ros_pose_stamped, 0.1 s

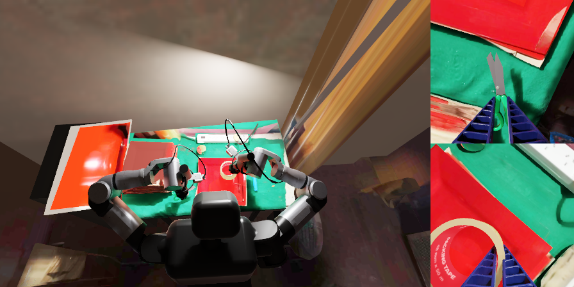R 405 -135 48, 41 33 -85, 64 -77 0, 10. L 270 131 64, 6 -7 -100, -97 -26 -4, 18. Camera -83 -23 1159, 49 -2 -87, -6 -100 -1
right_pose: {position: {x: 0.4051, y: -0.1352, z: 0.0481}, orientation: {x: -0.905, y: -0.326, z: -0.258, w: 0.090}}
right_gripper: {position: 0.0096}
left_pose: {position: {x: 0.2699, y: 0.1305, z: 0.0643}, orientation: {x: 0.791, y: -0.610, z: 0.044, w: 0.010}}
left_gripper: {position: 0.0180}

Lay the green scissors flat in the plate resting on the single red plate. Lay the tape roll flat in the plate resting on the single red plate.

right_pose: {position: {x: 0.4045, y: -0.1351, z: 0.0474}, orientation: {x: -0.905, y: -0.326, z: -0.258, w: 0.091}}
right_gripper: {position: 0.0295}
left_pose: {position: {x: 0.2699, y: 0.1305, z: 0.0643}, orientation: {x: 0.791, y: -0.611, z: 0.044, w: 0.010}}
left_gripper: {position: 0.0000}
